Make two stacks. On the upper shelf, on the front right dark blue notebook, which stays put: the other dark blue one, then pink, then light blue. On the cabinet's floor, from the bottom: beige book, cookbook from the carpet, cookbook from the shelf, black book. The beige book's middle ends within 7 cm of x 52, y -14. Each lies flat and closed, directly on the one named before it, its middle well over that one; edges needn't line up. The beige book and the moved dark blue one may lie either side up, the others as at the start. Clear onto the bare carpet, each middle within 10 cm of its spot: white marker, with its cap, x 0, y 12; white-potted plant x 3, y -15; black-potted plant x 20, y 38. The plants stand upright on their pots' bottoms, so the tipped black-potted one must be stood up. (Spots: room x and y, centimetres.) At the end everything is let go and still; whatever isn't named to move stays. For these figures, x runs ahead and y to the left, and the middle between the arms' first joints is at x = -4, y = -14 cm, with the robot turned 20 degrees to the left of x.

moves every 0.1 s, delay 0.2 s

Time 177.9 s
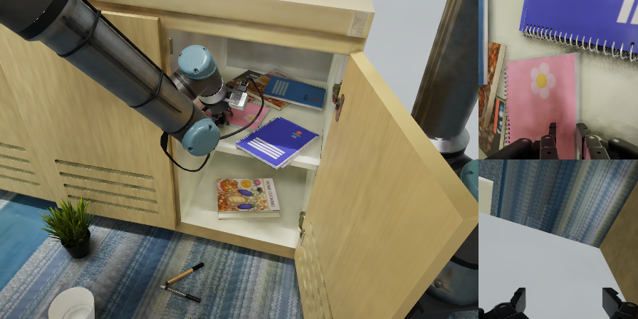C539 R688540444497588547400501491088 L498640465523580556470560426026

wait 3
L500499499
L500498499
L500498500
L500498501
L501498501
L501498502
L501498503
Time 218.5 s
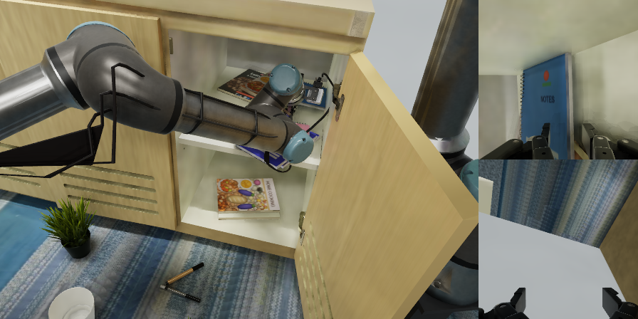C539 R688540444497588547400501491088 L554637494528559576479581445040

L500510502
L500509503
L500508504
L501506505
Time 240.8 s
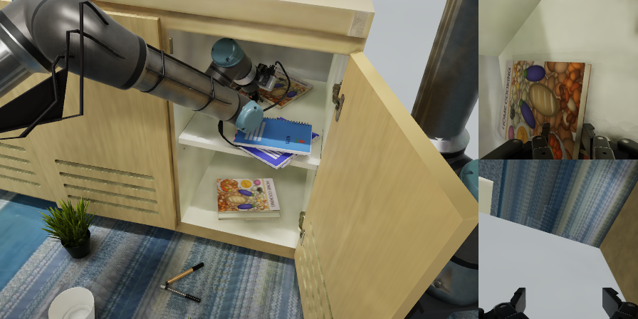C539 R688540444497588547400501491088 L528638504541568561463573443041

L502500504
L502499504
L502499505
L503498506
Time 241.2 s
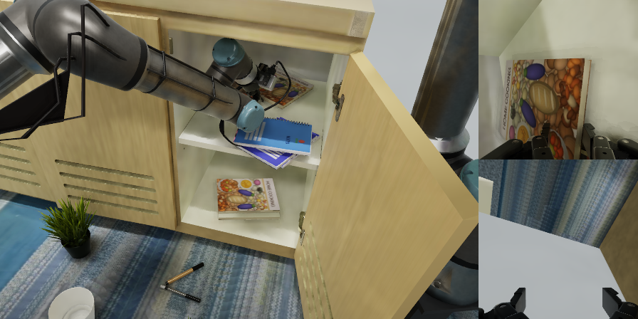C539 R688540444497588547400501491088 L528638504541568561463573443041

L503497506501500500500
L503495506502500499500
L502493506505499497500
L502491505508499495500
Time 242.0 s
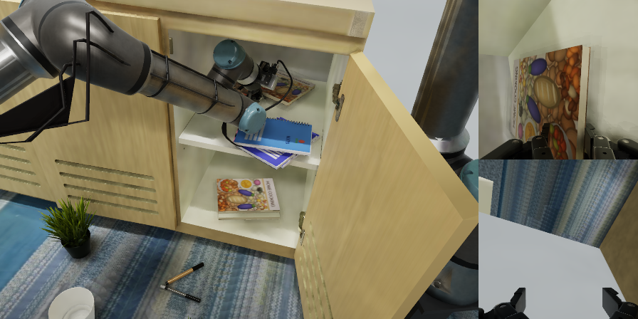C539 R688540444497588547400501491088 L530636507543562566466578448041

L501485503512496493500
L501484503512496493500
L500487502509497495500
L501487502508498496500
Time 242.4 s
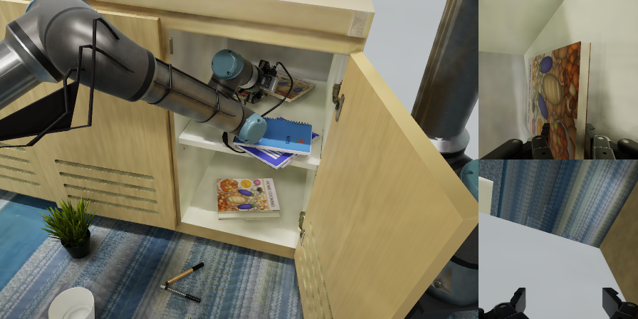C539 R688540444497588547400501491088 L530633507544552573473585455041

L501487503506498496500
L501488503505498497500
L502486503504498497500
L503485504504498498500
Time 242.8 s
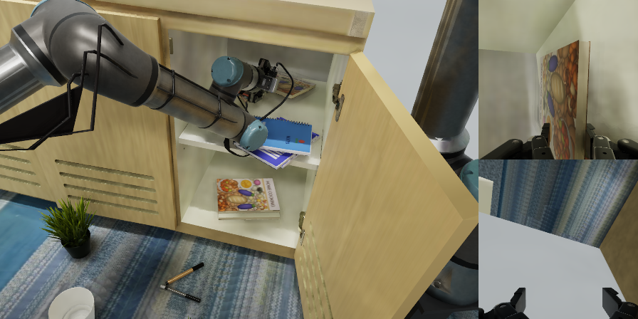C539 R688540444497588547400501491088 L531630508544546577477589460041

L503485504504498498500
L503485504503498498500
L503484505503497499500
L503485505502497499500
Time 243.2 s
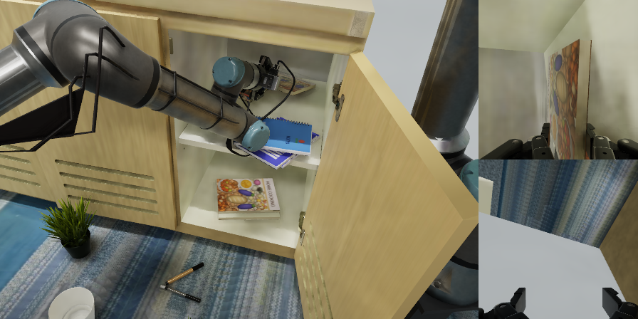C539 R688540444497588547400501491088 L532627509544543579479590462041

L502488504
L501492502
L500495501
L500497501
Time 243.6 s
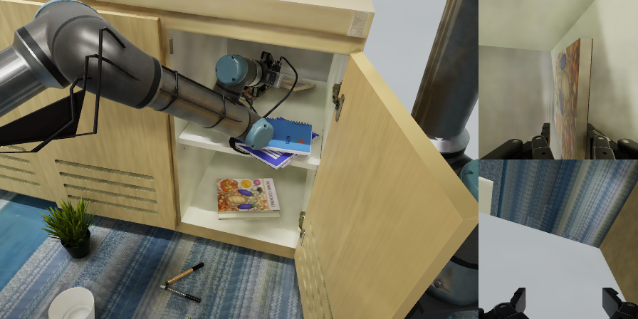C539 R688540444497588547400501491088 L532624510542541580480591463041

L500497501
L500497501
L500498501
L499498500
hold
L500499501
L500499502
L501500503
L501500502
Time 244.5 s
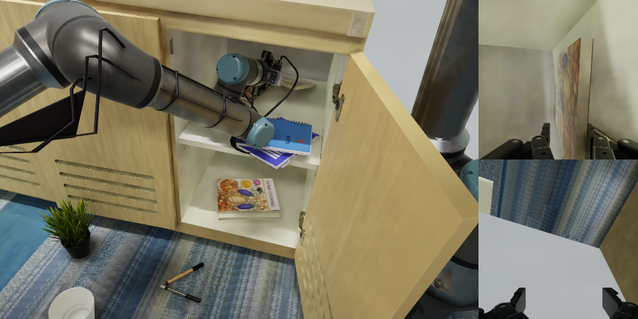C539 R688540444497588547400501491088 L532623510542541581481591463041

L501501503
L501504503
L501505503
L501505503
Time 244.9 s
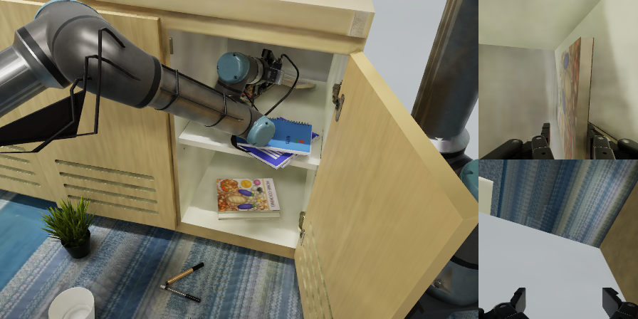C539 R688540444497588547400501491088 L533622510542541581481591464041

L501505503
L501505503
L501505503
L501505503
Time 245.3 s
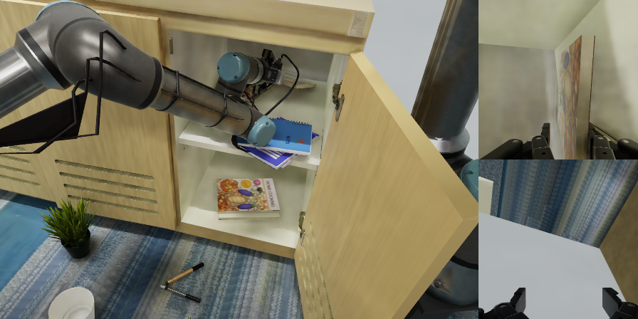C539 R688540444497588547400501491088 L533623511542541581481591464041

L500505502
L500505502
L500504502
L500504501
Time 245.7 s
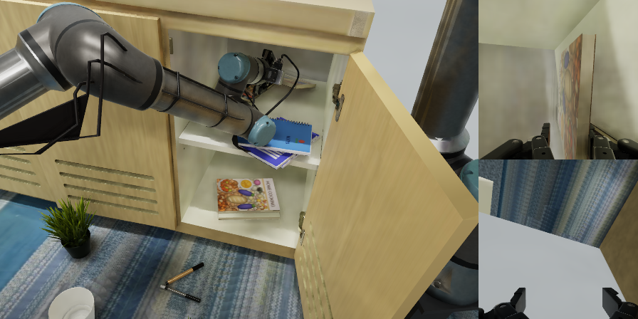C539 R688540444497588547400501491088 L533623512542541581481591464041

L500504501
L500503500
hold
hold
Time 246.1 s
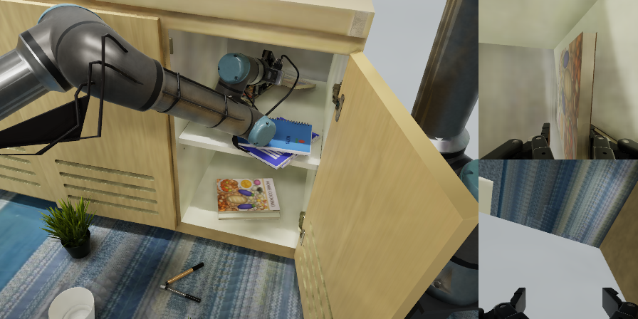C539 R688540444497588547400501491088 L533624512542541581481591464041

hold
hold
hold
L500499500501500500460
L500499500501500500460
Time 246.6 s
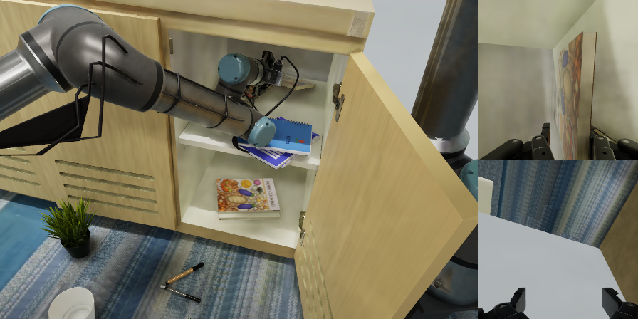C539 R688540444497588547400501491088 L533624512542541581481591463041

L500499500501500500460
hold
L500500500500500500470
L500501500500500500485
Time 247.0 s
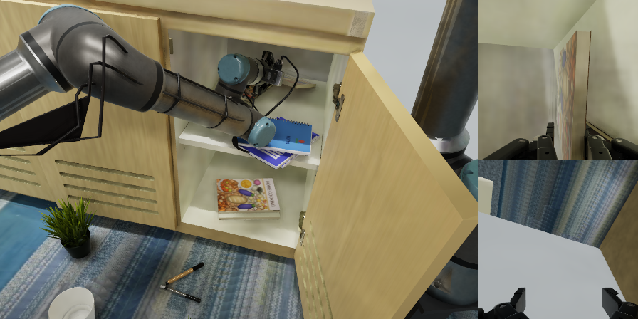C539 R688540444497588547400501491088 L533624512542541581481591464023

L500501500500500500488
L500501500500500500488
L500500500499500500488
hold
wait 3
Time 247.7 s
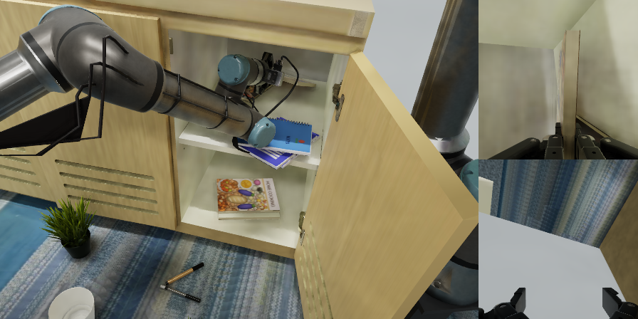C539 R688540444497588547400501491088 L533624512542541581481591464013

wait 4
L496493493
L493487486
L485479468
L480472452501499500490
L473467434
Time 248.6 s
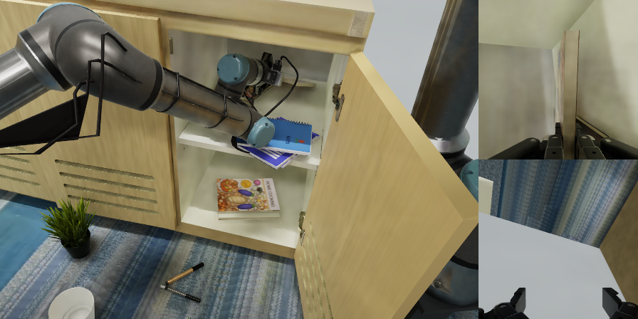C539 R688540444497588547400501491088 L532624510542542581480591463013

L467465420502498501490
L463466410
L461468404501497501490
L460470401501497501490
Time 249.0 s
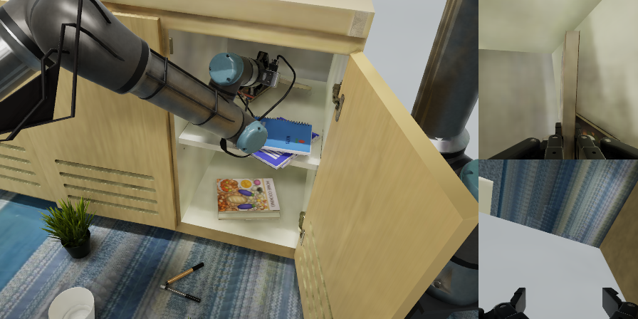C539 R688540444497588547400501491088 L526617494541541581480591464013

L459472399501497501490
L459473398501497501490
L459475398501497501490
L459476398501497501490
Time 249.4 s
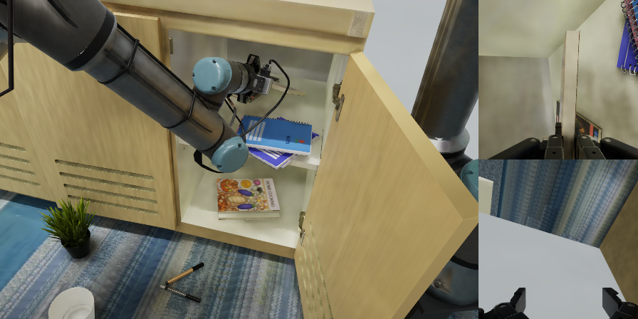C539 R688540444497588547400501491088 L518612473538542582479591464013

L459477398501497501490
L459478398501497501490
L459479398501497502490
L459482397501497502490
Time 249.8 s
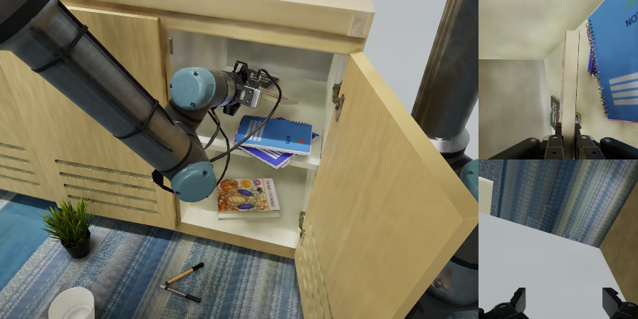C539 R688540444497588547400501491088 L507606445535542584479591464013

L460484397501498502490
L461488397500498502490
L462491396499498502490
L464498397497499502490
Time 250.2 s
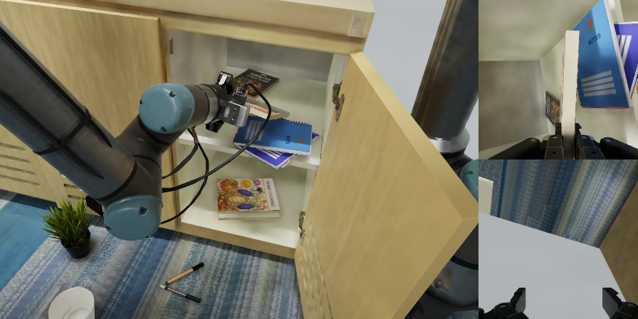C539 R688540444497588547400501491088 L499602423533542585478590464013

L465504398496500502490
L471515409494501503490
L477525419493502503490
L487536438491504503490
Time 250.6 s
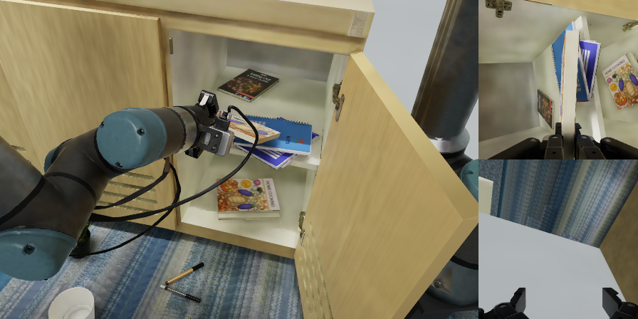C539 R688540444497588547400501491088 L490602394531546583476589460013

L495544454490505503490
L506556476488506504490
L515566493486507504490
L523577512485508504490
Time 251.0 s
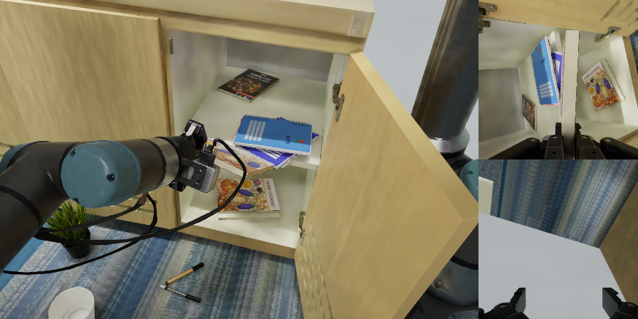C539 R688540444497588547400501491088 L487611380532553579472585455013

L528585526485508504490
L530588539488508503490
L529590548490508502490
L525588558494507500490
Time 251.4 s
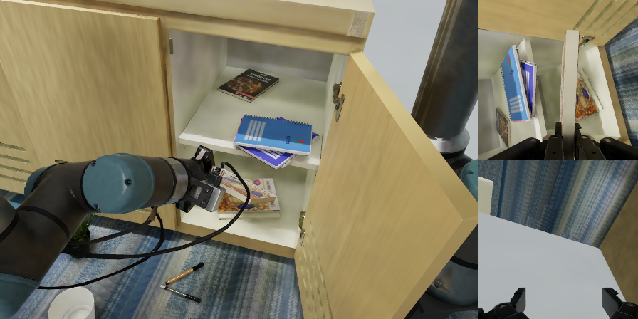C539 R688540444497588547400501491088 L492628382534562571467578447013

L522587564497505498490
L517583571502504496490
L513580576505502495490
L508575581509501493490
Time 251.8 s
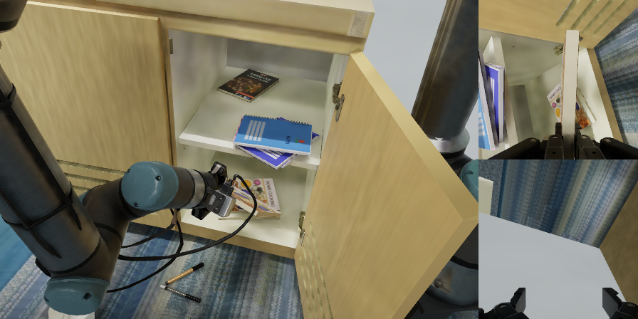C539 R688540444497588547400501491088 L499652397538567564463575445013

L503571585512499492490
L500568588515498491490
L498566590517497490490
L498565590517497490490
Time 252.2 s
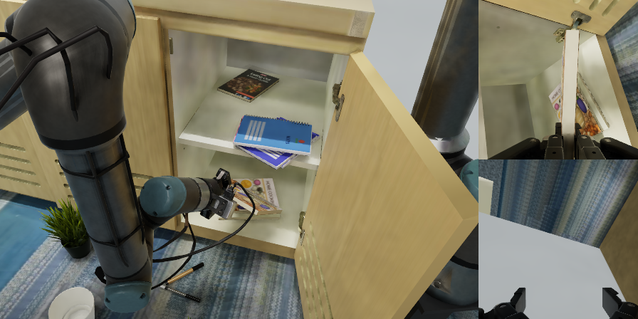C539 R688540444497588547400501491088 L501668414541561568466579450013

L498565590517497490490
L500562584516497491490
L502560578514498492490
L504552565511498493490
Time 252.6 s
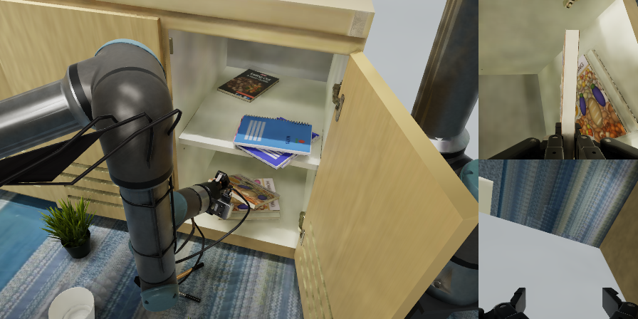C539 R688540444497588547400501491088 L502684435544547576474588461013

L506546554509498495490
L506535540506499497490
L506527528504499498490
L504517518
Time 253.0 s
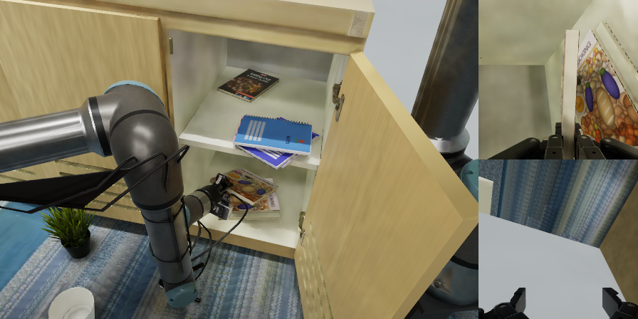C539 R688540444497588547400501491088 L503697452545537581479593469013

L503510510
L502505506
L501502503
L501500502
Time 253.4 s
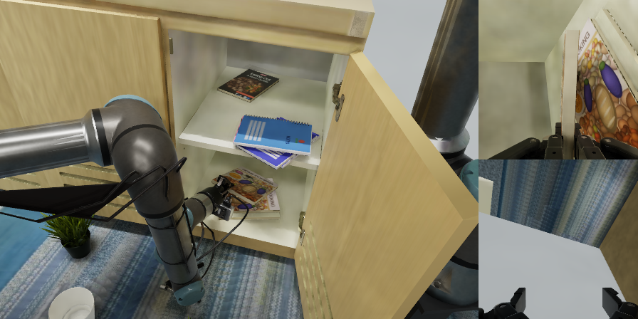C539 R688540444497588547400501491088 L504703457545534583481594472013

hold
hold
hold
hold
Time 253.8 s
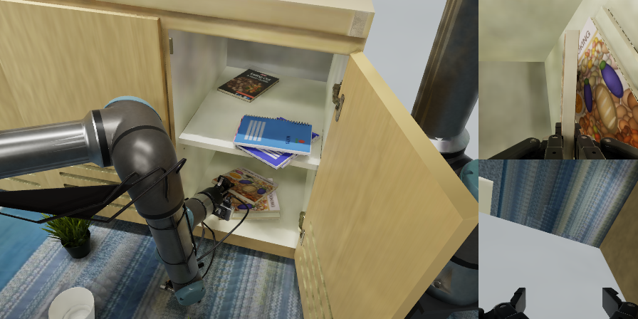C539 R688540444497588547400501491088 L504703457545534583481594472013

hold
L500500500500500500528
L500500500500500500528
L500500500500500500528
L500500500500500500528
L500500500500500500525
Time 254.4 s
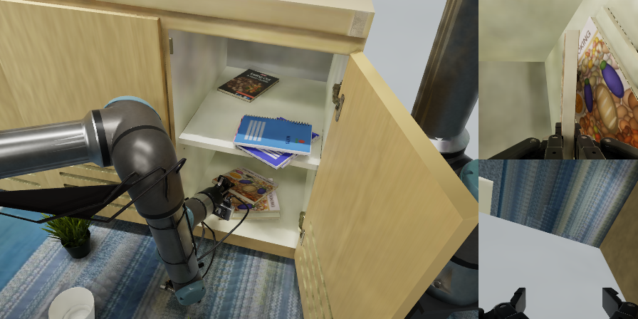C539 R688540444497588547400501491088 L504703458545534583481594472014

L500500500500500500506
hold
hold
hold
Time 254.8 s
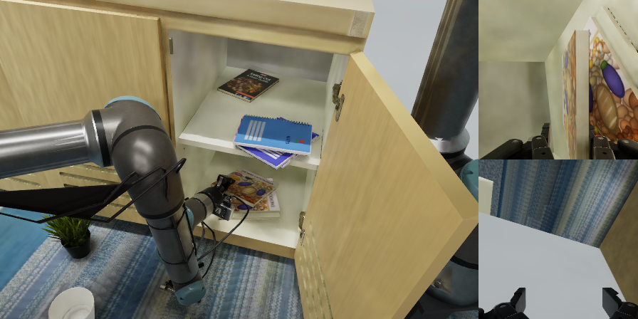C539 R688540444497588547400501491088 L504703458545534583481594472041

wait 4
L499504498496500501500
L498509496492500502500
L496515494486499505500
L496519493481499507500
L495522492478499509500
L495524492477499511500
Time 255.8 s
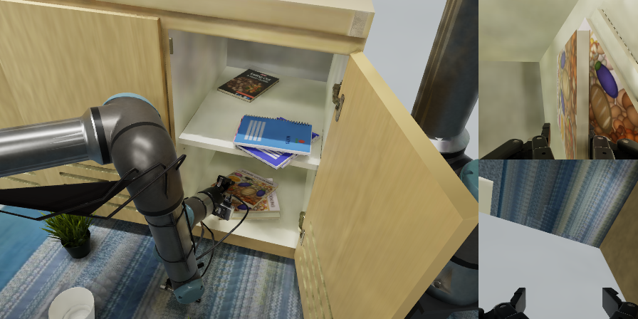C539 R688540444497588547400501491088 L504705457544540580479592466040

L495525492477499512500
L495526491477499512500
L493521488481500510500
L491517484485500508500
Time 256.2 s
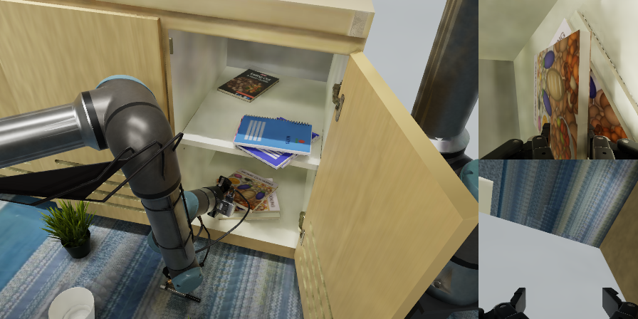C539 R688540444497588547400501491088 L503711455539557572472582450040

L489508481491500505500
L488500479495500503500
L489492480497500501500
L490487480
